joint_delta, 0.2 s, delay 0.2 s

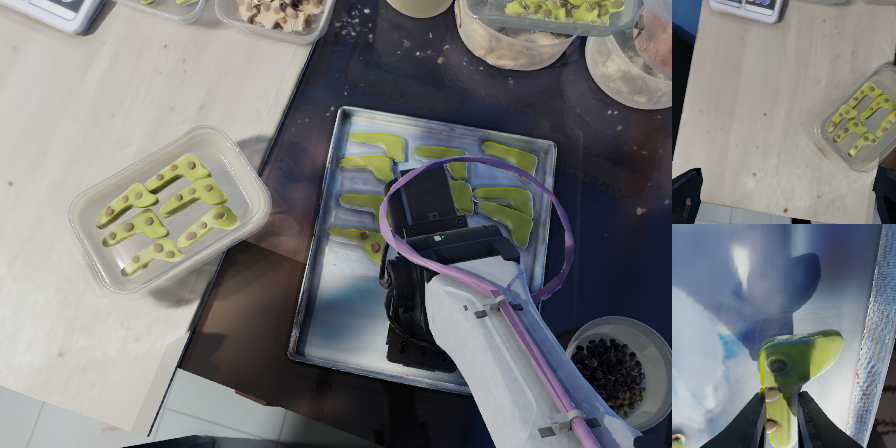R joints 23 103 56 -46 0 111, 258 -142 37, -5 -2 -100, -100 -2 5, 15. L joints 13 75 91 -78 5 11, 278 300 328, 47 2 -88, 2 -100 -1, 90. Camera 156 -74 756, 26 6 -96, 21 -98 0

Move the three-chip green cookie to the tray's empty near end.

R514495467549501520500
